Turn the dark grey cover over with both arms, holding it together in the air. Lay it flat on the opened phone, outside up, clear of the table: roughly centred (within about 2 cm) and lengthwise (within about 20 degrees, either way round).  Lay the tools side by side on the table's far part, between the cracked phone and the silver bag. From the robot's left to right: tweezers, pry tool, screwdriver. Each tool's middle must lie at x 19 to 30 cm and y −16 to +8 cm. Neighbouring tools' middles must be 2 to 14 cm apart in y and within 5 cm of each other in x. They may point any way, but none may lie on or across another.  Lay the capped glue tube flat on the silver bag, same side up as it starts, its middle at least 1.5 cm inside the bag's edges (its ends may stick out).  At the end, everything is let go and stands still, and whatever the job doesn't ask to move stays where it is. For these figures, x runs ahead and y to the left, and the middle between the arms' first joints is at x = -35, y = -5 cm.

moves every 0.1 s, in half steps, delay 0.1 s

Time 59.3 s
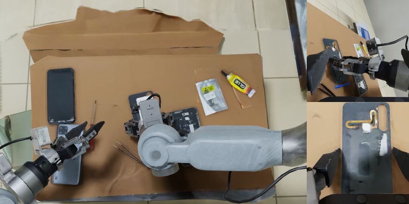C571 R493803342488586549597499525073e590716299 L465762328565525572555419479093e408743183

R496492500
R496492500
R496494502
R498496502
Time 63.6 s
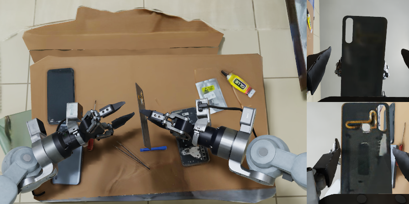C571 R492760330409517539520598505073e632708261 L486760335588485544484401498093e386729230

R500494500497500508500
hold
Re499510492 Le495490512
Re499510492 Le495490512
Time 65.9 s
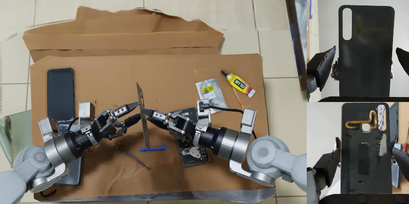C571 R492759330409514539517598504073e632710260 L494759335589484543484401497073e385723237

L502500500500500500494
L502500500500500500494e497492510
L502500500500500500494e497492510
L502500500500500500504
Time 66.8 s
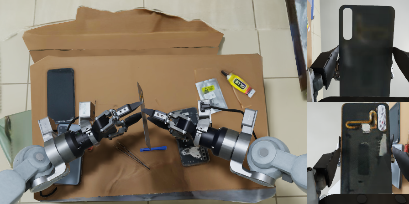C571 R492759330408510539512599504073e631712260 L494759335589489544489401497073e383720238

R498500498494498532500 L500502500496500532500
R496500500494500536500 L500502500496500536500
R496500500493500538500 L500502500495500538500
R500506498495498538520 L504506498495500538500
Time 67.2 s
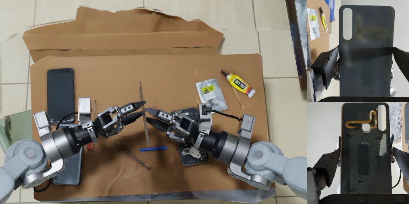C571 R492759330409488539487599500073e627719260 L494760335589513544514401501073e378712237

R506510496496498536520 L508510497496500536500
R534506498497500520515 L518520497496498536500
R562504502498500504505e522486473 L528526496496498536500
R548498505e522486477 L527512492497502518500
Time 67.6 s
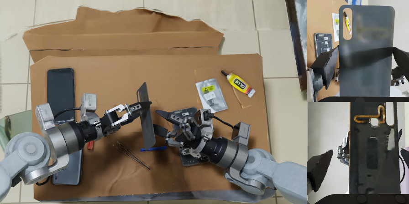C571 R498759329411474537471596497092e623725259 L496765335580539545541409506073e376708238

R543506521504500494500 L525506492497502514500
R550514529507498488500 L518524497494500524500
R559518542507500486500 L528514494497502522500
R557514540511496483500 L526516496497500522500
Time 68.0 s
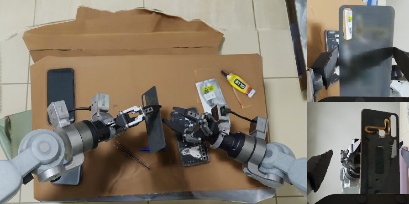C571 R507762333409479535477597499092e627721258 L500768334574551543553416508073e378708243

R560516538514494477500 L524524496496500524500
R559514540513496479500 L526518496497502520500
R557514540513496479500 L524520496497500522500
R559516540514494475500 L524524498496500526500
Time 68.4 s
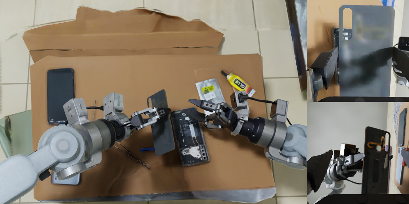C571 R518766339405490529492599507092e629715260 L503774334564565542567427512073e383710251

R557514540514496477500 L526518496497502522500
R557514540513496479500 L522518499497500522500e537520541
R560516538514494477500 L522526498496500526500e545524547
R559514540513496479500 L524520500497500522500
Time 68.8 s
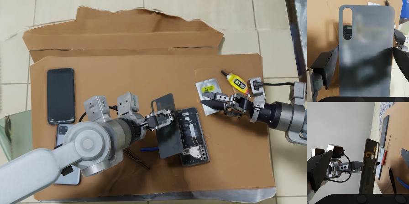C571 R529769346403504523508598517092e630711262 L508779333551577539579440514073e390712260

R557514540513496479500 L520520501497500522500
R560520538514494475500 L520526501496498526500
R558514538513496479500 L520524501498500524500
R559512540514496477500e500472524 L522526501496500526500
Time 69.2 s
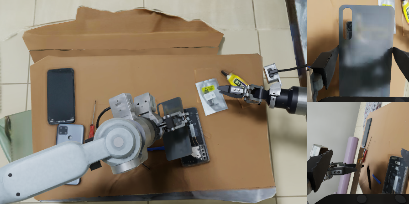C571 R540773353404517520522594527092e631707265 L512783332537585537588455515073e401715271

R560518538514494473500e500468526 L520534501496498530500
R546508533513496479500 L522522501497500520500e558508538
R538508527513496479500 L516528501496498524500
R537510521514492475500 L516532503496498528500
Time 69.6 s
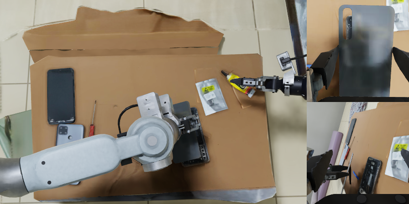C571 R549777358407532518537586537092e631703269 L515789332519592535595473518073e414715280

R531502522513496481500 L522522499497500520500
R521500517511498485500 L510520507497498518500e554478536
R513504509509496483500 L512520505497498518500e556470538
R509498509509494485500e503474508 L510516505499500518500
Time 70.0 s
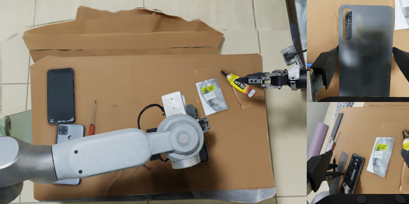C571 R554778361411543518546577544092e631700270 L519793332508594532597485519073e425714287

R508496507507496488500e503474508 L506516502499500514500
R508500505507498490500 L506514502499498512500
R504498502504498496500 L504508502500498506500e525468522
R504498502504496494500 L504506502500500506500e524460524
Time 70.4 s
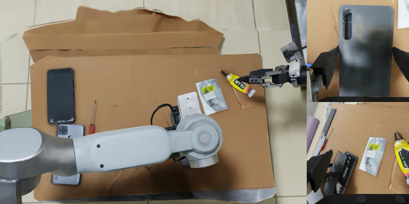C571 R556778361414549518551571549092e632696270 L521797331499595531598494520073e435711291

R506500506507496490500 L501506508499500512500
R506498506507498488500 L508512501497500512500
R504498502504498494500 L504508502500500506500
R500496500e500486506 Le509480509
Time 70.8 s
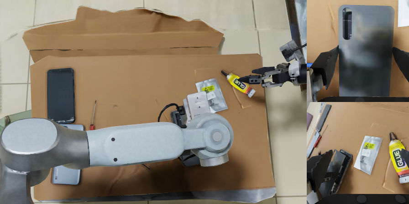C571 R557779362417553518554566552092e632695270 L522798332494595530598500520073e440707294

Re500488506 Le505480508
L502496504
R500498504
R500498504
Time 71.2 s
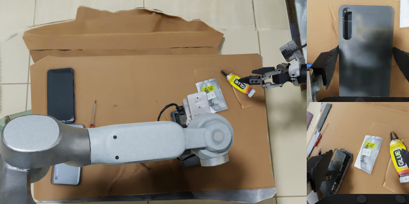C571 R557779362417553517554566552092e632694271 L522798332493595530598501520073e440705295

R500496504
R502498502
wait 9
L498506500
L498512500
L500516500
L500518500e506492504
L500512500e506486506
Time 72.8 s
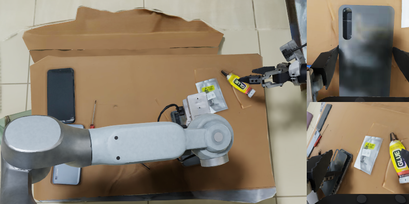C571 R557779362417553518554566552092e632694271 L522801332493595530598501520073e441705295

L498506502
L500506500
L502508498
L502508498
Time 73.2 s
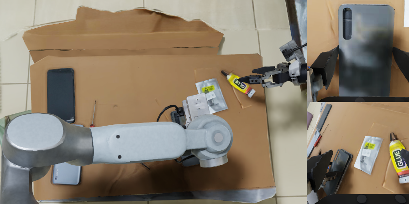C571 R557779362417553518554566552092e632694271 L521801332493595531598501520073e441704296

L502510498
L500500500
L500500500
hold
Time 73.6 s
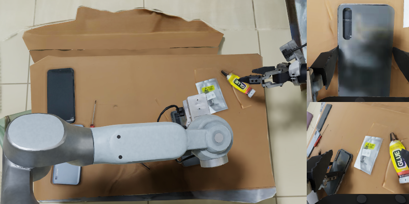C571 R557779362417553518554566552092e632694271 L522802332493595531598501520073e442704296

hold
L500500500500500500514
L500500500500500500514
L500500500500500500512
L500500500500500500505
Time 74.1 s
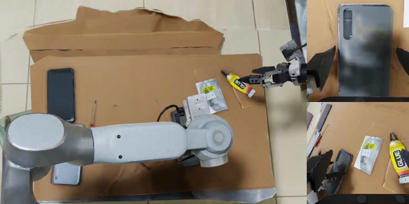C571 R557779362417553518554566552092e632694271 L522802332493595531598501520085e441704296

hold
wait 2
L498480498
L498462498
L478450493498488498460
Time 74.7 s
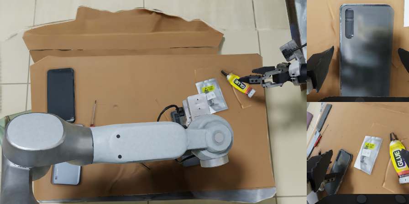C571 R557779362417553518554566552092e632694271 L521798332493595530598501520086e440703296

L457452483496476496460
L443468478496470496468
L440482472494470496487
L457494479496480496500
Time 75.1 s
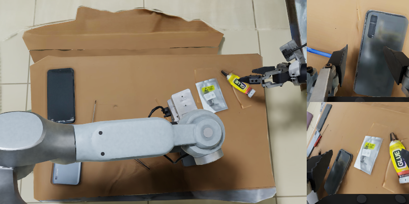C571 R557779362417553518554566552092e632694271 L510791328489596526592500540047e432700295

L457498479496478496500e464488494
L446500472494470496500e457488489
L453500485496480498500
L455506479496480498500
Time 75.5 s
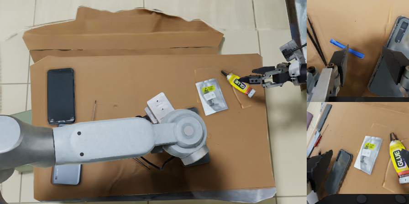C571 R557779362417553518554566552092e632694271 L500791324487597521584499554047e423699292

L448510474494472496500
L453510479494478498500
L465510484496482498500
L467510482496482498500
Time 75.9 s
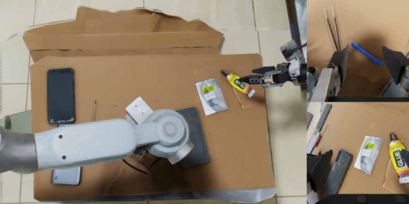C571 R557779362417553518554566552092e632694271 L492793320486598516574500567047e416700289

L467512484496484498500
L475508486498486498500
L481508489498488498500
L490504493
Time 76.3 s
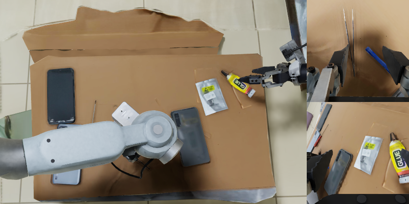C571 R557779362417553518554566552092e632694271 L485795317485598512566501575047e412702286

L492504495500496498500
L490504495500494498500
L486506493498494498500
L488504495498494498500
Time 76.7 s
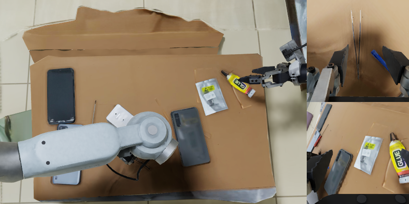C571 R557779362417553518554566552092e632694271 L483796316486598511564501577047e410702285

L488504495500492500500
L492504495
L496502496
L498502498
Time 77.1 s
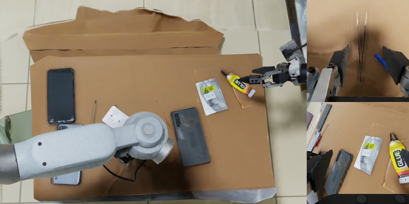C571 R557779362417553518554566552092e632694271 L482797316485598511561500579047e409703284

hold
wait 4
L498508498498500500480
L496512496498500500480
L496512498500498498486
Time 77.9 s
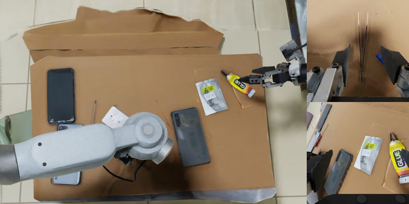C571 R557779362417553518554566552092e632694271 L482798315485598510561501579031e409703283

L498512498500498498495
L498514498
L498510500
L498512500
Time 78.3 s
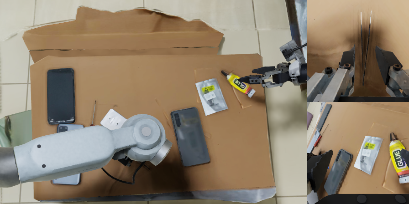C571 R557779362417553518554566552092e632694271 L481800314486599510560501580027e408705282

L498514502
L498512500
L500508500e502516494
L502506502e502516494
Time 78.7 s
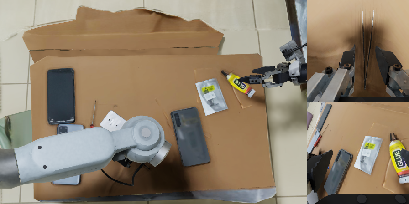C571 R557779362417553518554566552092e632694271 L481802315486599510560501580027e408706282

L502504500
L500500500
hold
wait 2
L500502500500500500480
